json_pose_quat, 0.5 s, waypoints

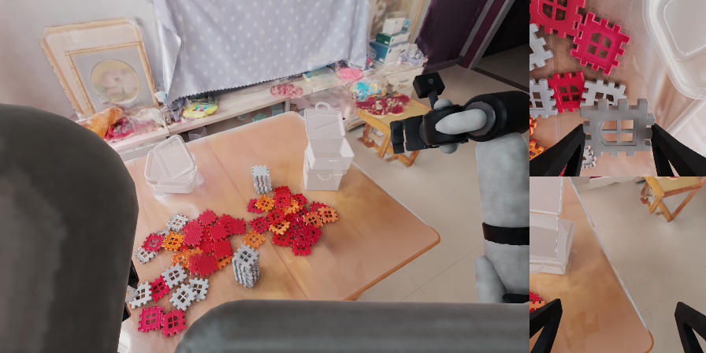R 546 -271 318, 73 -13 -68, 2 -98 21, 89. L 274 381 86, -1 -2 -100, -59 80 -1, 52. Base. Camera 63 61 681, 69 1 -72, 2 -100 0
{"right": {"position": [0.546, -0.271, 0.318], "rotation": [0.093, 0.914, 0.054, 0.391], "gripper": 0.089}, "left": {"position": [0.274, 0.381, 0.086], "rotation": [0.007, 0.312, -0.950, 0.008], "gripper": 0.052}, "base": [0.000, 0.000, 0.000]}

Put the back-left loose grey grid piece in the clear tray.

{"right": {"position": [0.546, -0.270, 0.318]}, "left": {"position": [0.211, 0.394, 0.095], "rotation": [0.006, 0.452, -0.892, -0.002], "gripper": 0.046}}
